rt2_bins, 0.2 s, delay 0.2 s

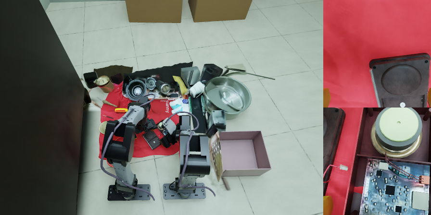R 297 -68 16, 41 44 -80, 70 -71 -3, 86. L 297 69 49, -1 0 -100, 44 -90 -1, 89. Camera -152 -36 997, 54 0 -84, -2 -100 -2

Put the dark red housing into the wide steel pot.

0 128 128 128 128 128 128 20 128 128 128 129 127 127 5
